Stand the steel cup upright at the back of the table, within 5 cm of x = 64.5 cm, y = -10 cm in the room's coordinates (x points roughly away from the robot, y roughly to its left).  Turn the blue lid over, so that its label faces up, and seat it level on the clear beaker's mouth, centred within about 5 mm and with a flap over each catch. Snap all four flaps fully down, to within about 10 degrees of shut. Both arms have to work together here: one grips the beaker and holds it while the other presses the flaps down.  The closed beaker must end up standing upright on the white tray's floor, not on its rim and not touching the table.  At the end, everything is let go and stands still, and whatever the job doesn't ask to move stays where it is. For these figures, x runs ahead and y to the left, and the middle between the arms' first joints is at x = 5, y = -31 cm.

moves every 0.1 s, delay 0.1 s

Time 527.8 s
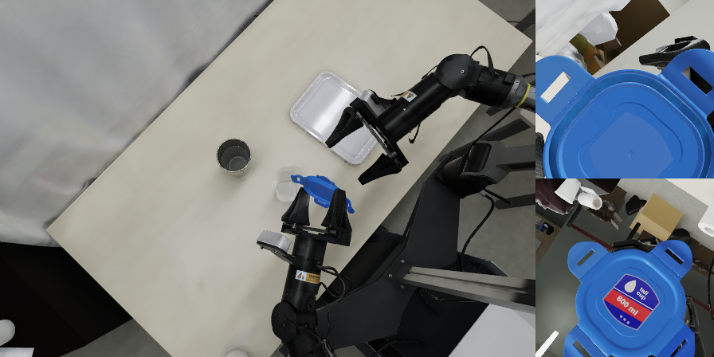C580 R536655283425533442565553446099 L526656271523500597555418487088

hold
R494504494
R487509489
R477513480
R470515475
R475510478502503501500
R482504485502503501500
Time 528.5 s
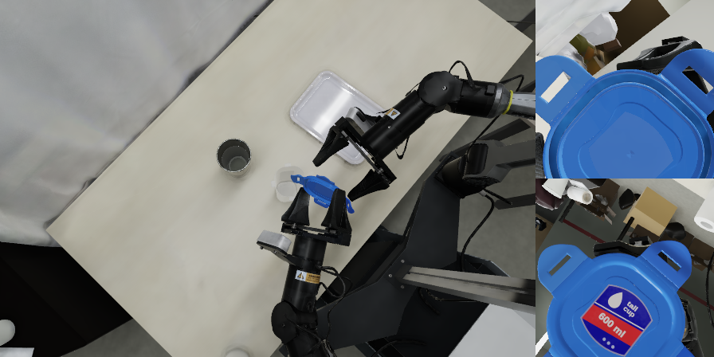C580 R529659272427533440567551447099 L526656271523499597555418487088

R488499492502502502500
R490497494
R492498496
R494499498
R496500501
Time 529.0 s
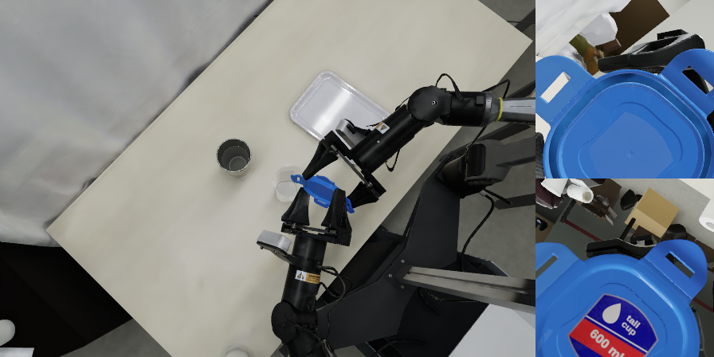C580 R526658269427533440567553447099 L526656271523499597555418487088

R497500502
R497500503501502500494
R497500503501502500494
R498501502501502500488
R499501501501501500488
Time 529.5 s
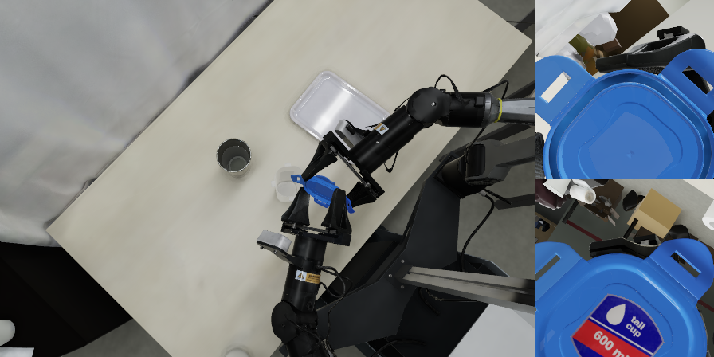C580 R525658269426532442565553446090 L526656271523499597555418486088

R501502500501500500488
R501502500500500500489
R501502500500500500494
R501502500500500500494
R501502500500500500494
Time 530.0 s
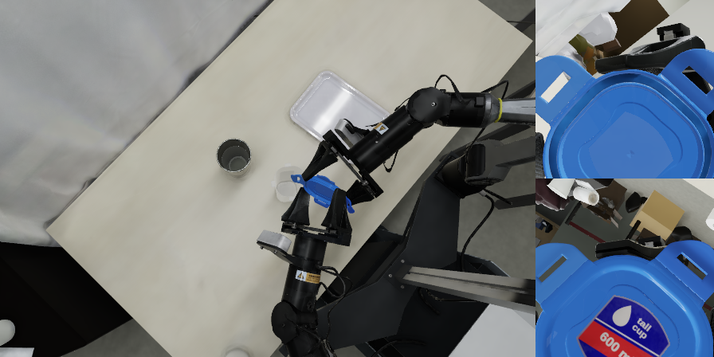C580 R525658269425532442565553446087 L526656271523499597556418486088

R501502500500500500504
R501502500
hold
hold
hold
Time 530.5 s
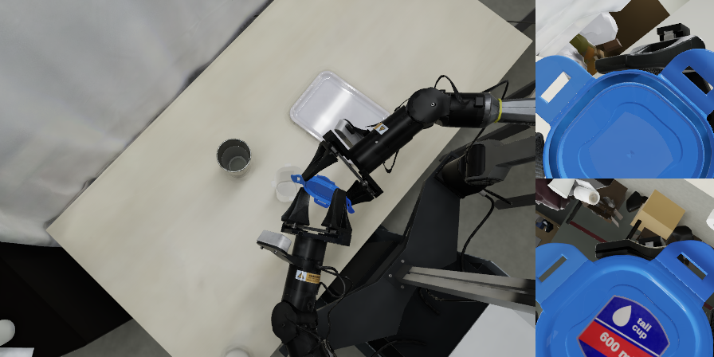C580 R525658269425532442565553446087 L526656271523500597556418487088

hold
L500500500500500499514
L500500500500500499512
L500500500500500500508
R499495500
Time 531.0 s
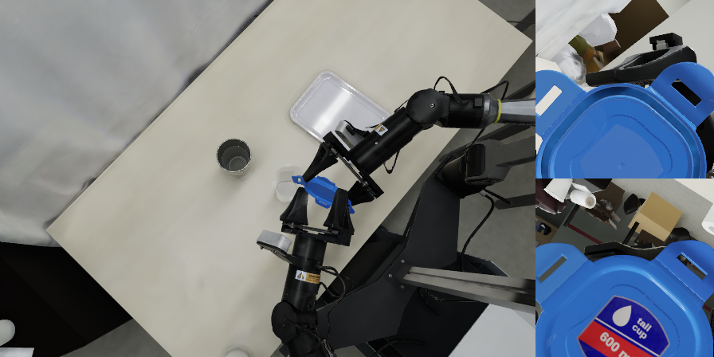C580 R525660269426533442566552446087 L526655271523499597555418486098

R499494500
R499494500
R499494500 L497500492
R499495500 L493499485
R506499511 L489502475498500502500
R514503522 L487509468497500504500
R522507539511500504500 L490529477493498514500
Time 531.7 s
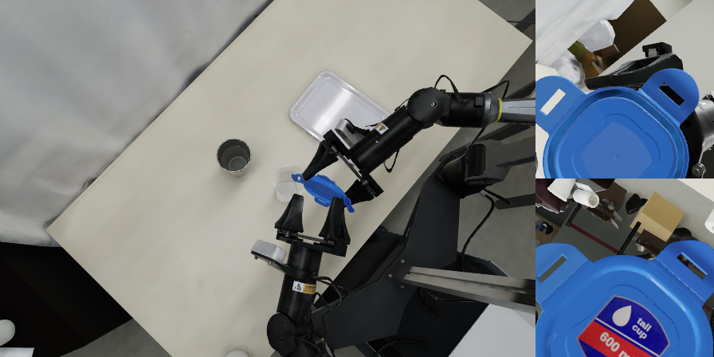C580 R526659273424533443564553445087 L521653264521498598557419486098

R529509547521500508500 L495547488490497524500
R529509548530500510500 L497557496488495531500
R528509546535500511500 L494561498487493535500
R527510543536500509500 L493560499487492535500
R528511542537500507500 L491558499488491534500
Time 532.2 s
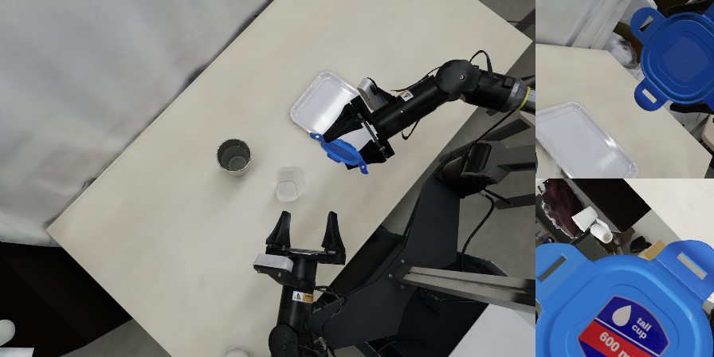C580 R535660291418539458555576465087 L521669261515515598582443496098

R530511541538499505500 L491553499489492529500
R531511540538499503500 L491548499489493526500
R533512538539499501500 L492544498490494522500
R535512537538499499500 L494541498490494521500
R537512536538499496500 L494538497491495519500
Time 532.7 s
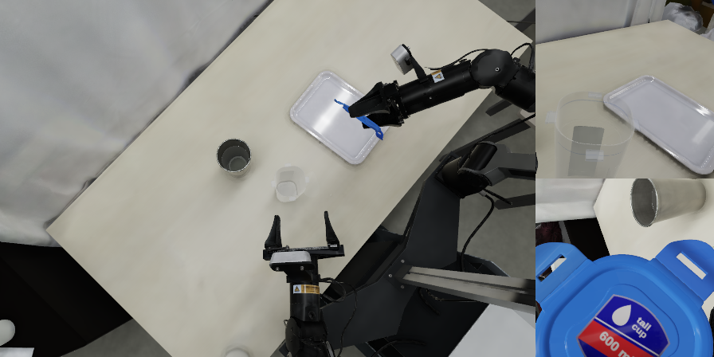C580 R546663309414549483548587510087 L519685261498528596597478508098

R538512535538498494500 L495535497492495518500
R540513533538498491500 L496526497494496513500
R541513531537498489500 L497520497496497510500
R543513529536498486500 L497514497497498506500
R544512528536499484500 L499510497497500503500
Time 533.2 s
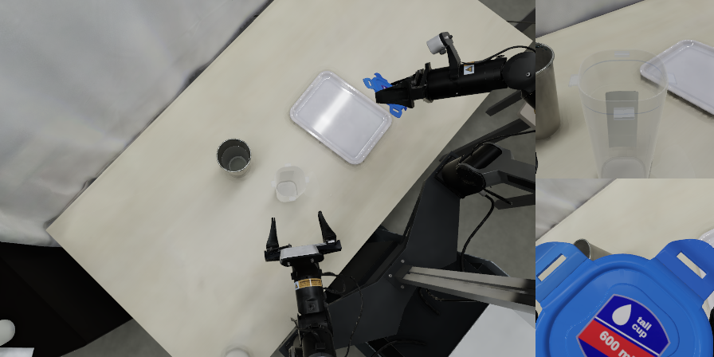C580 R563666325420558515555562556087 L517696261486534593599499515098

R546512526534498481500 L501508497497501501500
R547512524533499479500 L501508497
R544510521529499479500 L501508497
R541510516525499480500 L502508497
R531507512518499485500 L501507497
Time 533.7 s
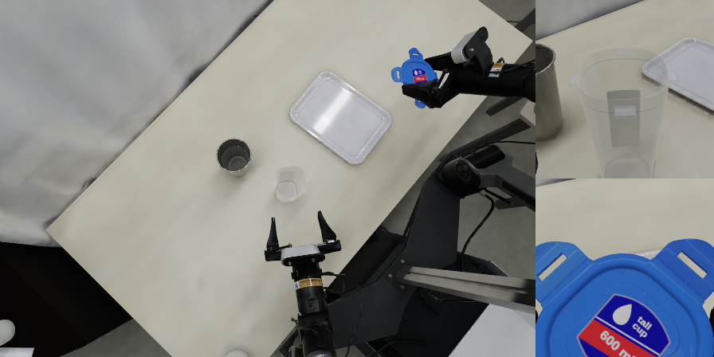C580 R581669335435564542564516575087 L517696261487534593599500514098

R522507508512499489500 L501506497
R511506503506499493500 L500504498
R505505500502500496500 L500502499
R503505500
R502504500
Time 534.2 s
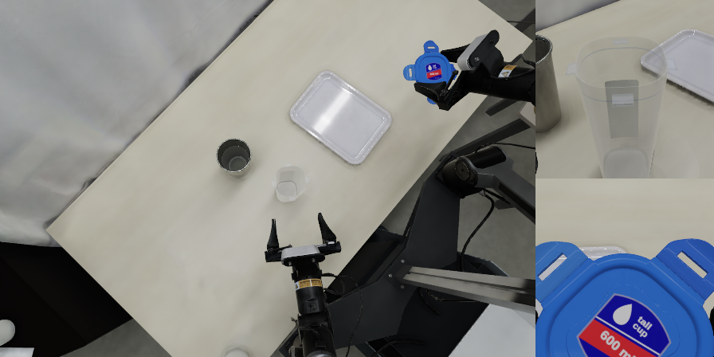C580 R586670337441565548564501577087 L517698260487536592599500514098

R501503501
R501502500
hold
hold
hold
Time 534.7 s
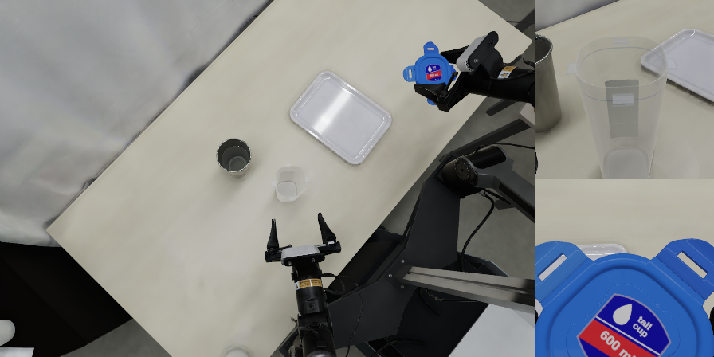C580 R587671337442565548565501576087 L517698260487536592599500514098

hold
hold
L499505507
L497509515
L494514533
L493515548504501501500
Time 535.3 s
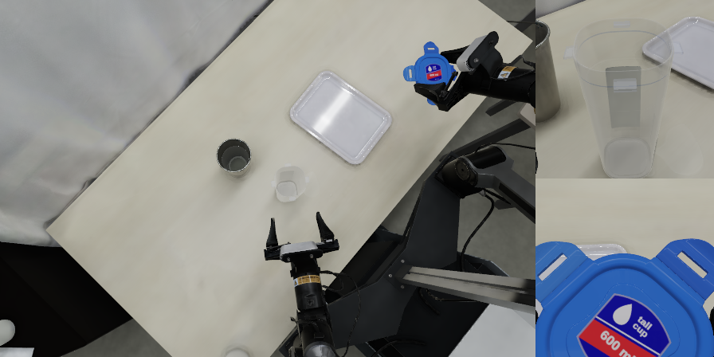C580 R587671337442565549565501576087 L516702262487540591599500514098

L493512556505501501500
L494509556505501500500
L496504541505501500500
L497500527504500500500
L499497514504500501500
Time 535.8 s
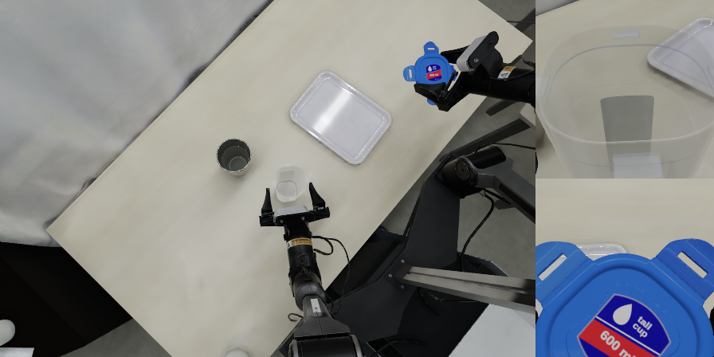C580 R587671337442565549565501576087 L514710280488539591599500513098

L499494508503500501500
L499493505503500501500
L500493505503500501500
L500493505503500501500
L500492505503500500500
L499494504
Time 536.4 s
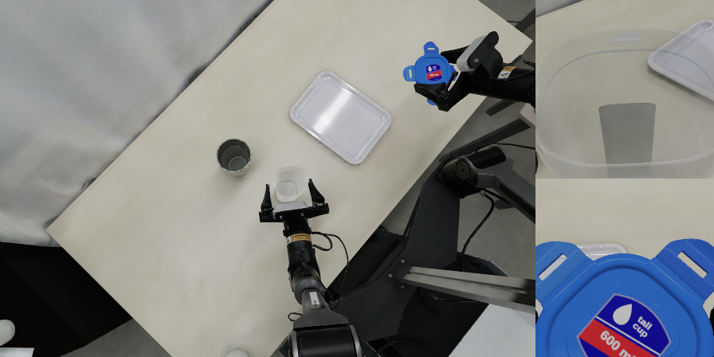C580 R587671337442565549565501576087 L514710282488538592599500513098

L499496502
L500497501
L500498501
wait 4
R500500500500500500490 L500499500500500500493
L500500500500500500493
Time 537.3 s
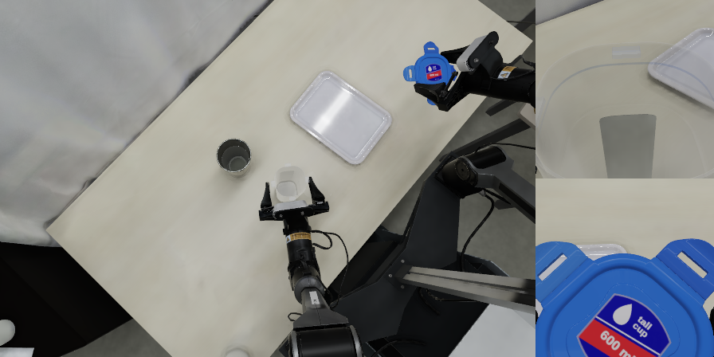C580 R587671337442565549565501576087 L514709283487537592599500513097

L500500500500500500486
L500500500500500500486
L500500500500500500486
L500500500500500500486
L500500500500500500486
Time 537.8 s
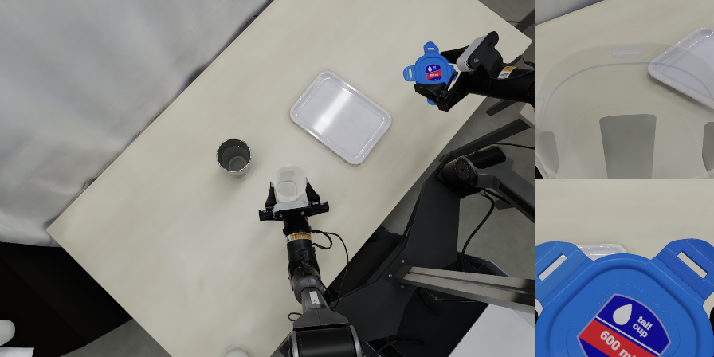C580 R587671337442565549565501576087 L514709283487537592599500513074

L500500500500500500488
L500500500500500500493
L500500500500500500493
L500490499500500500493
L500480500
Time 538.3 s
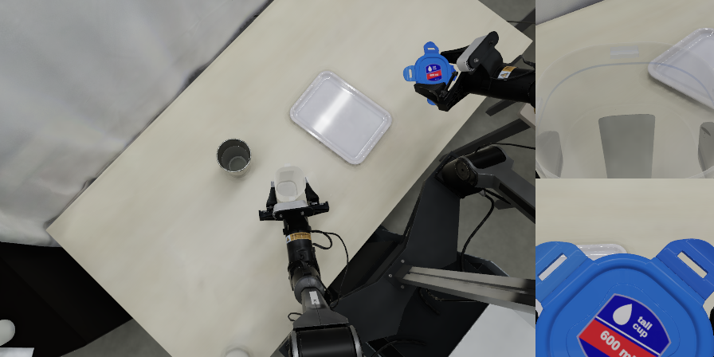C580 R587671337442565549565501576087 L514709283487537592599500513072

L511471514
L521468528500499500490
L536477544500498501490
L544488554499497500490
L549498559498496500490
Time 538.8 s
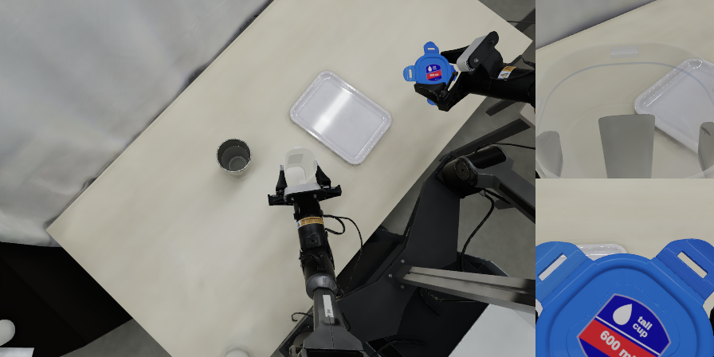C580 R587671337442565549565501576087 L523697297486534593599500515072

L550504560497496500490
L549505558498497500490
L549504558498497501490
L547503554498497501490
L546503552498498501490
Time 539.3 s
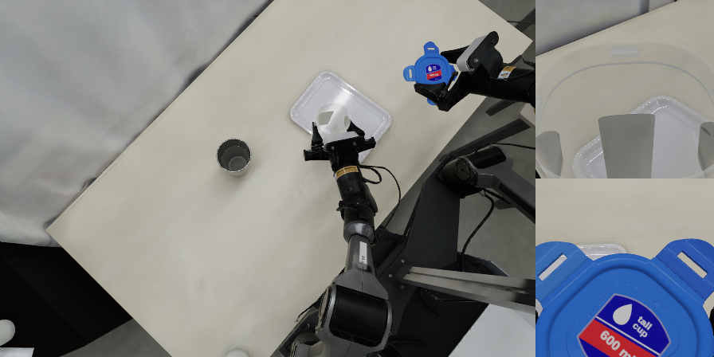C580 R587671337442565549565501576087 L542698323480535592598500521072

L536515539
L529527528
L518529514
L511525505
L506513501
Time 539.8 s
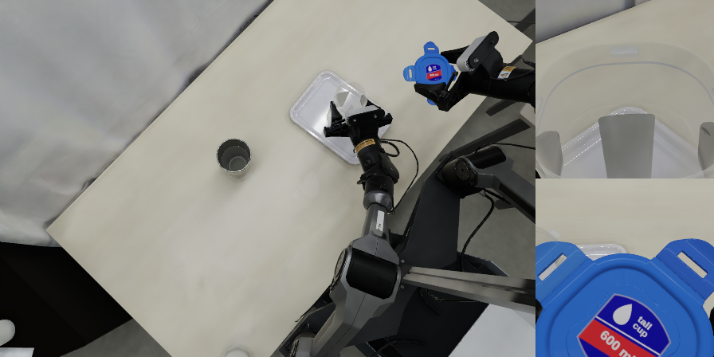C580 R587671337442565549565501576087 L551706334479537590598502522072

L505504501
L505500501
L505499500
L505499500
L505499500
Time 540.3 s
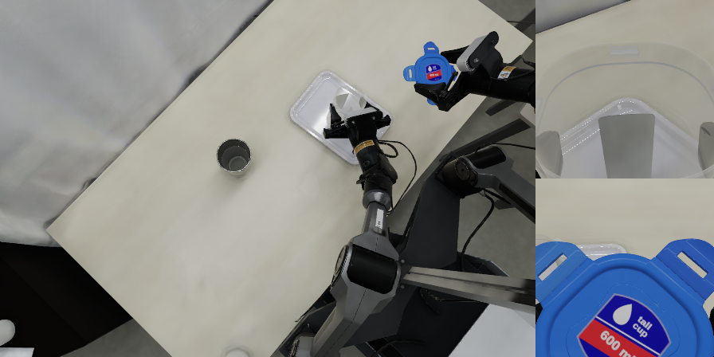C580 R587671337442565549565501576087 L551709334479537590597501522072

L505499500501500500521
L505499500501500500521
L504499500500500500513
L503502500
L502504499
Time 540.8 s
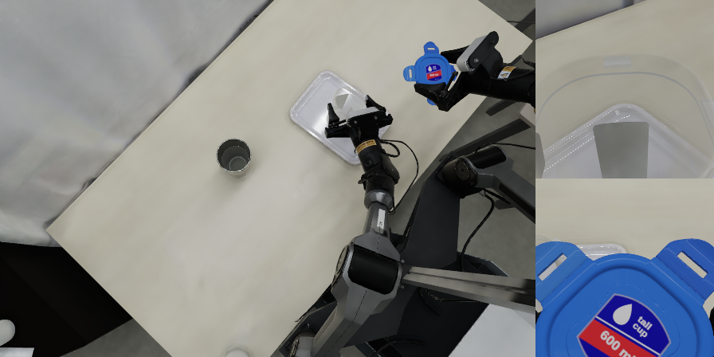C580 R587671337442565549565501576087 L552707335479536591597501522091

L501504499
L501510498501500501500
L501515498504500501500
R496504497500499500490 L500525497508500502500
R493508494 L500533496510501502500
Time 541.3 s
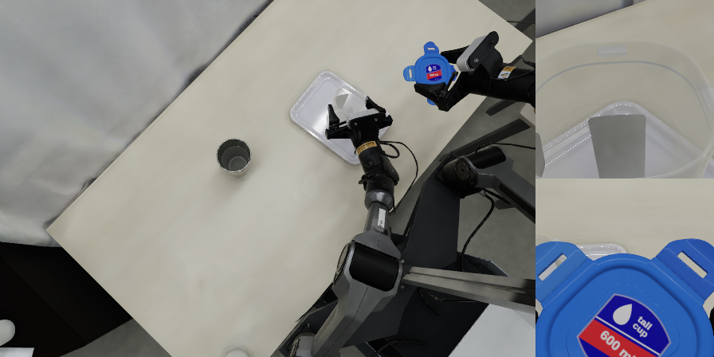C580 R586671337441565549565501576087 L552711334478532592597501523091

R488515489500497500490 L499535498512501503500
R485520487500497500490 L499535500512501503500
R483522485500496500490 L500525501510500502500
R482522485500497500490 L500517501508500501500
R481522484500497500490 L500504502506500500500
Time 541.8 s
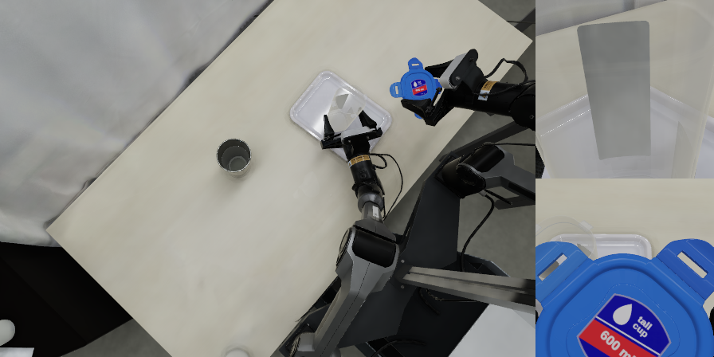C580 R581679331439566544560502580087 L552726334477521595597503523091

R480523483500497500490 L500497502504500500500
R481522484500497500490 L500495502
R481522485500497500490 L500495502
R484518490 L500496501
R488514493500499499490 L500497501
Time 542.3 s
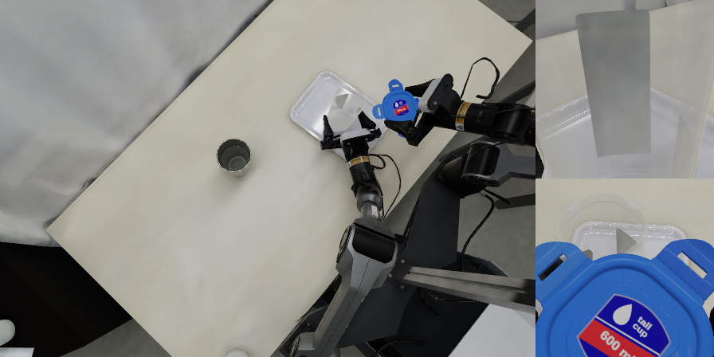C580 R573687323436566540554502584087 L552726334477518596597502523091

R493508497 L500497501501501500493
R497505499 L500498501501501500493
R499504500 L500499500501500500486
R499504500 L498499500501500499486
R499504501 L498500500500499499486
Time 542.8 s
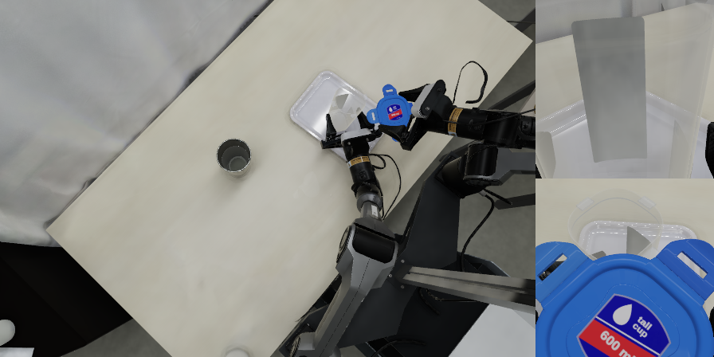C580 R571689321436566540554502584087 L552726334478516596598502522076

R499503501 L499501500500500500486
R499503501 L499501500500500500486
R500502500 L499501500499500500486
L499501500499500500493
L499501500500500500493
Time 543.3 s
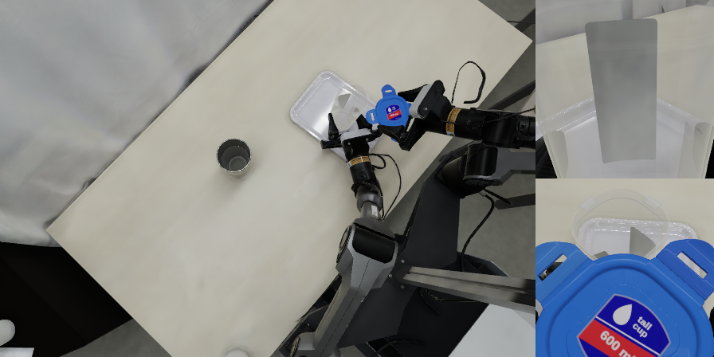C580 R571690322437566540554501584087 L552725334478516596598501522066

L499501500500500500493
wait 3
R494500505498500498490
R487500510497500496490
R472498520493499492490
R460496528490499489490
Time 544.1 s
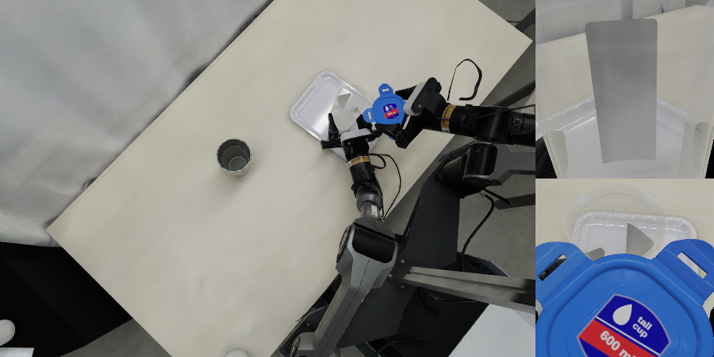C580 R569691324441571539555500584087 L552725334478516596598501522066

R454497531489499488490
R455500531488499487490
R469510519492499490490
R479516507495499495490
R491517500498500498490
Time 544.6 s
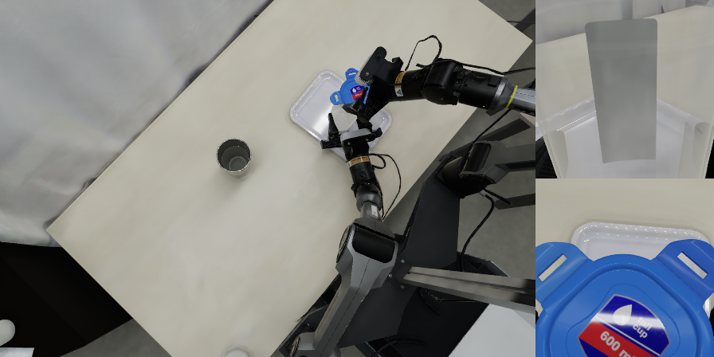C580 R552695335454585527554503584087 L552725334478516596598501522066

R495511499
R497506500
R498503500
R499502499
hold
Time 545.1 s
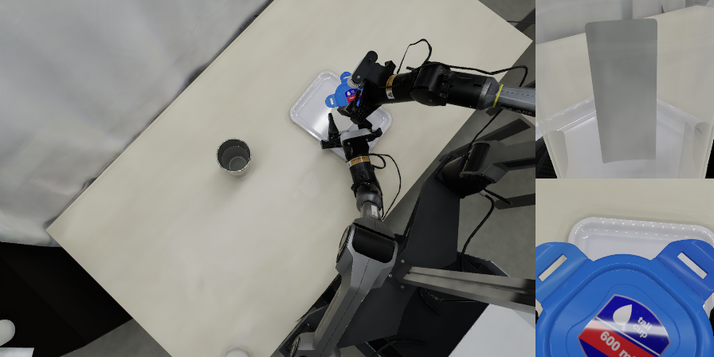C580 R550698335454585527554503584087 L552725334478516596598501522066

R501500499
R502500498
R503500498
R504501497
R504501498501500503490
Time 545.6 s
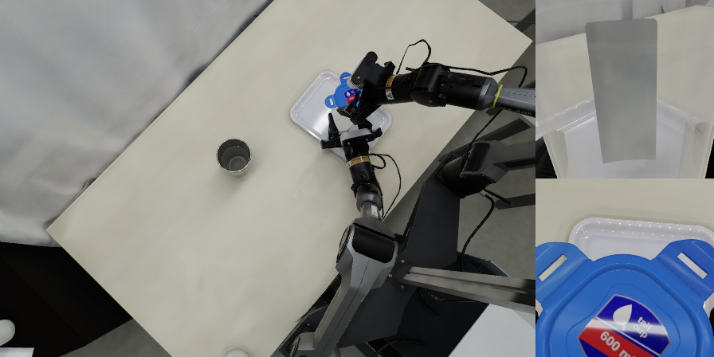C580 R550698335454584527554503584087 L552725334478516596598501522066

R504502498503500506490
R503503498504500507490
R503503499504501507490
R503502499503501504490
R503502499
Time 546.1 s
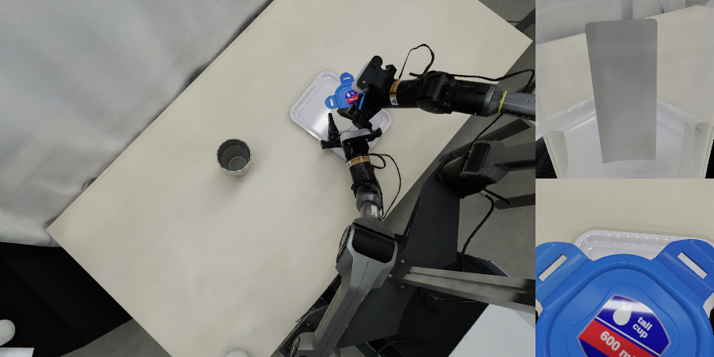C580 R550698334447579531553503584087 L552725334478516596598501522066

R503503499500501500514
R503503499499500500514
R503502499499500500509
hold
hold
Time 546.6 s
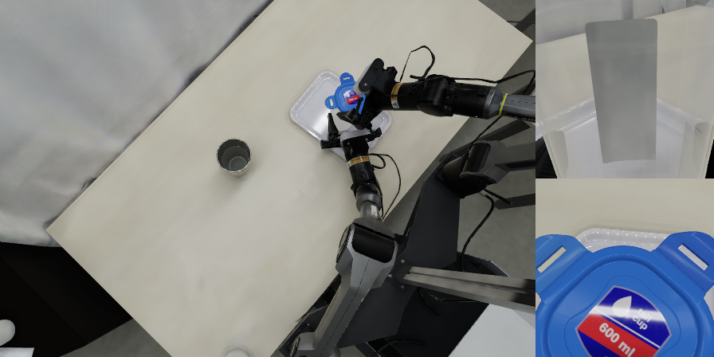C580 R551699334447579531553503585099 L552725334478516596598501522066

R500498501
R500488501
R499478501
R500475500500493500500
R501478499501485500500
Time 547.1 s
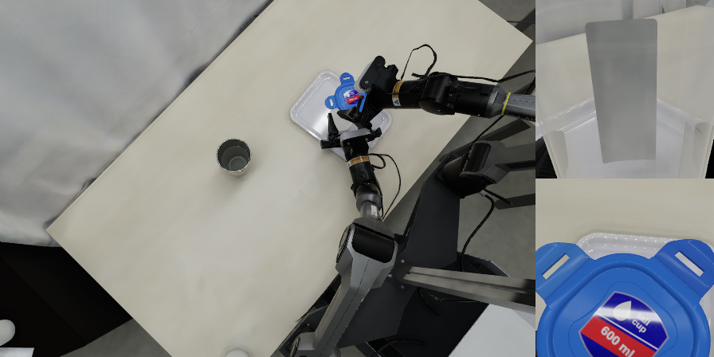C580 R550696334446578531553503585099 L552725334478516596598501522066

R502487497501478499500
R502493496501474500500
R502495495501468500500
R501495494501463501500
R500497492500460501500
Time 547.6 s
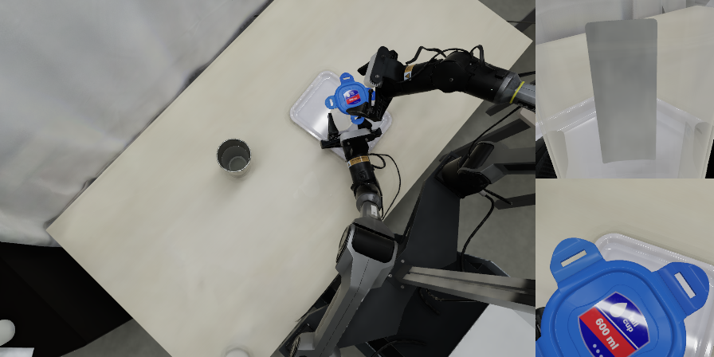C580 R552692335438577511520502598099 L552725334478516596598501522066

R500498491500460501500
R500499491499468501500
R500499492499476500500
R500499493498487500500
R499499494498493500500
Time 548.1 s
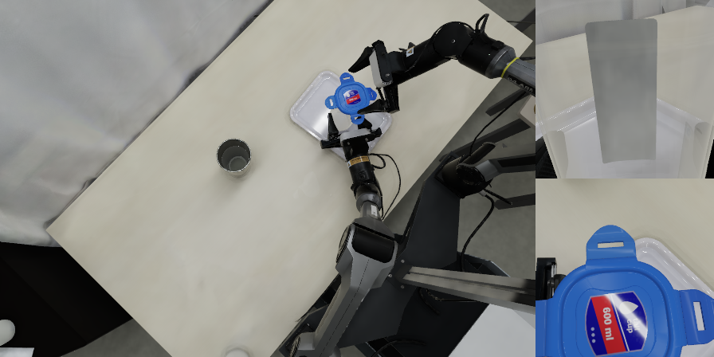C580 R552691335437577489483499599099 L552725334478516596598501522066

R499499495498496500500
R499499496497498500500
R499499496497498500500
R499500496497498500500
R499500496
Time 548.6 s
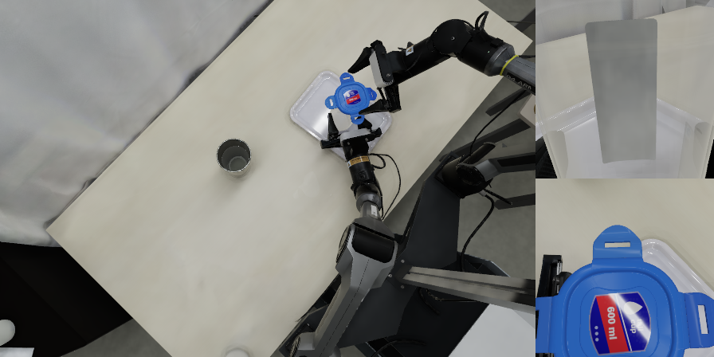C580 R552691334437577487480500598099 L552725334478516596598501522066

R499500498
R500500499
hold
hold
hold
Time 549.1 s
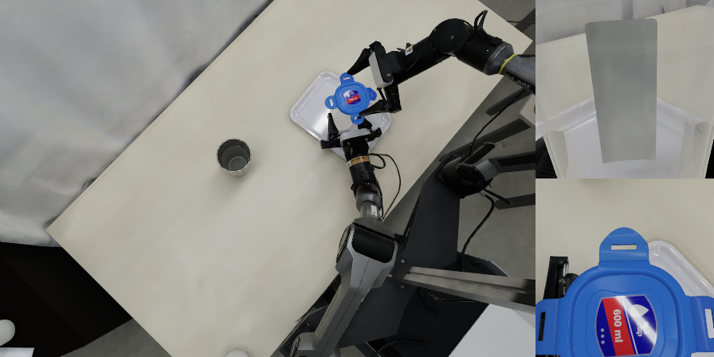C580 R552691333438577485478502598099 L552725334478516596598501522066

R502503500
R504507501
R505512501
R505518500
R504520501
R502520501
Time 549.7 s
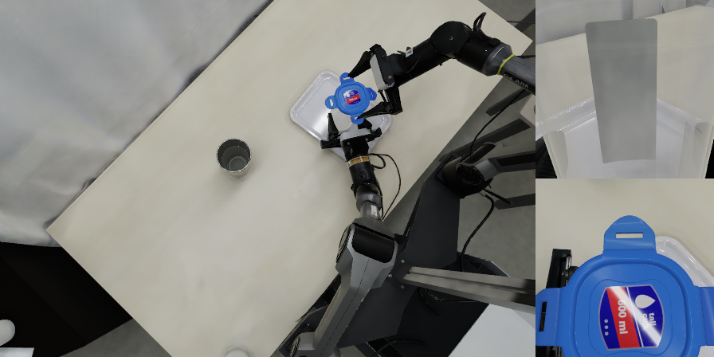C580 R554695333438576483477503597099 L552725334478516596598501522066

R501518503
R501517502
R502517501
R503515500
R503510501
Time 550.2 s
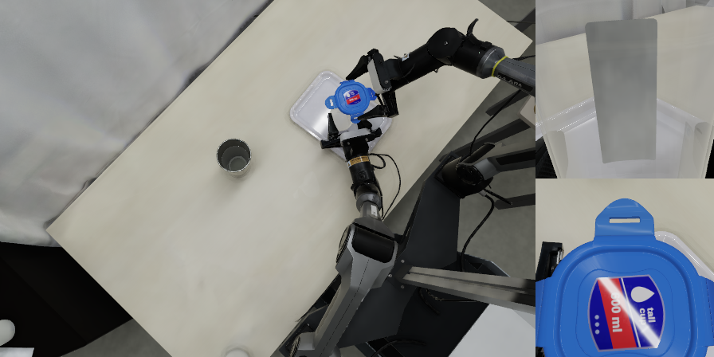C580 R553699333437576484477502597099 L552725334478516596598501522066

R502507501
R498501500
R495497500
R492494500
R491492501
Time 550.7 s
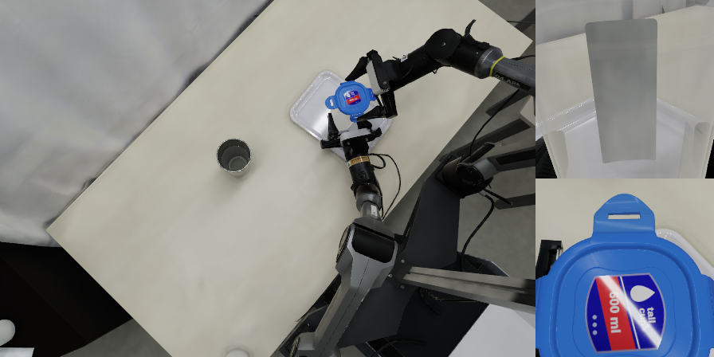C580 R552699333437576484478502597099 L552725334478516596598501522066

R495495501
R498498501
R500501500501500499471
R500501500501500499471
R500501501501500499484
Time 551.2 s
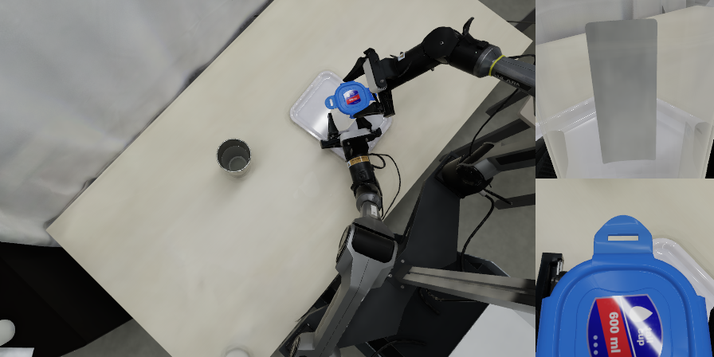C580 R551698333437576484478502597086 L552725334478516596598501522066

R500501501501501499485
R500501501501501499485
R501501501500501499485
hold
hold
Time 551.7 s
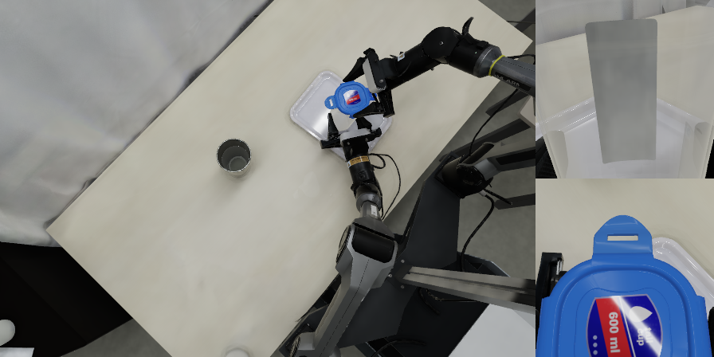C580 R551698333437576484478502598086 L552725334478516596598501522066

hold
hold
R501501500500500500515
R501501500500500500515
R500501499500500500510
